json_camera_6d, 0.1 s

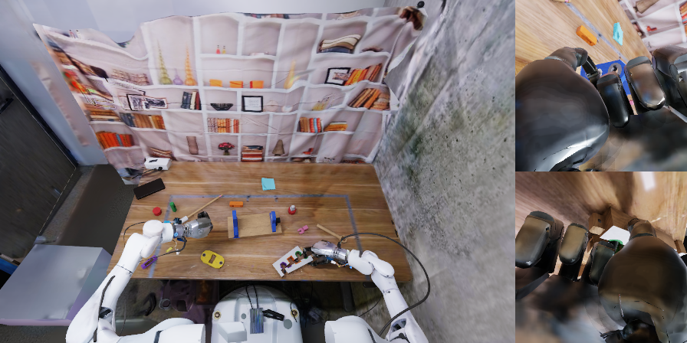R 246 438 1273, -66 66 36, 42 72 -56, 23, tips 44 -150 237, 45 -182 236, 36 -146 143, 59 -145 137, 72 -151 119. L -253 231 1219, -7 -31 95, 100 -4 6, 0, tips -34 172 214, -38 179 217, -21 159 126, 2 160 127, 18 171 111. Camera 1289, 2 -62 -78
{"right": {"position": [0.246, 0.438, 1.273], "rotation": [0.629, 0.215, 0.747, 0.417, 0.717, -0.558], "gripper": 0.023, "thumb": [0.044, -0.150, 0.237], "index": [0.045, -0.182, 0.236], "middle": [0.036, -0.146, 0.143], "ring": [0.059, -0.145, 0.137], "little": [0.072, -0.151, 0.119]}, "left": {"position": [-0.253, 0.231, 1.219], "rotation": [-0.023, -0.950, -0.311, 0.997, -0.043, 0.058], "gripper": 0.000, "thumb": [-0.034, 0.172, 0.214], "index": [-0.038, 0.179, 0.217], "middle": [-0.021, 0.159, 0.126], "ring": [0.002, 0.160, 0.127], "little": [0.018, 0.171, 0.111]}}

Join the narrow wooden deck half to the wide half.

{"right": {"position": [0.245, 0.439, 1.273], "rotation": [0.634, 0.222, 0.741, 0.411, 0.715, -0.566], "gripper": 0.000, "thumb": [0.044, -0.150, 0.237], "index": [0.045, -0.182, 0.236], "middle": [0.036, -0.146, 0.143], "ring": [0.059, -0.145, 0.137], "little": [0.072, -0.151, 0.119]}, "left": {"position": [-0.253, 0.231, 1.219], "rotation": [-0.022, -0.950, -0.312, 0.997, -0.043, 0.059], "gripper": 0.000, "thumb": [-0.034, 0.172, 0.214], "index": [-0.038, 0.179, 0.216], "middle": [-0.021, 0.159, 0.126], "ring": [0.002, 0.160, 0.127], "little": [0.018, 0.171, 0.111]}}
